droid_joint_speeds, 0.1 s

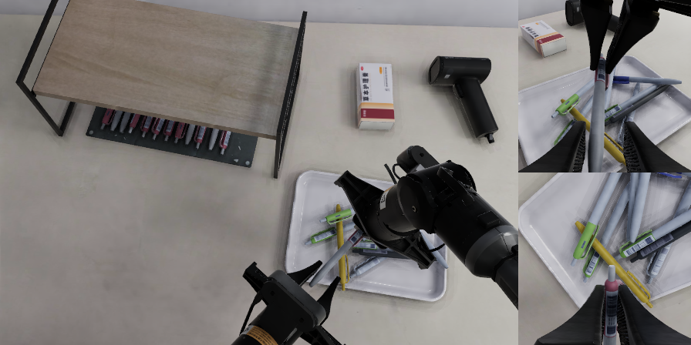R joints 25 98 -63 6 51 63, 302 -146 126, 14 16 -98, -64 -73 -21, 9. L joints -75 111 -41 -45 -47 16, 223 -83 126, 71 -60 -37, -64 -77 1, 27. Camera 81 0 877, 37 2 -93, 5 -100 0

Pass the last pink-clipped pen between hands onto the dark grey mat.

[0.00, 0.00, 0.00, 0.00, 0.00, 0.00, 1.00, 0.00, 0.01, 0.00, 0.01, -0.01, -0.02, 0.73]
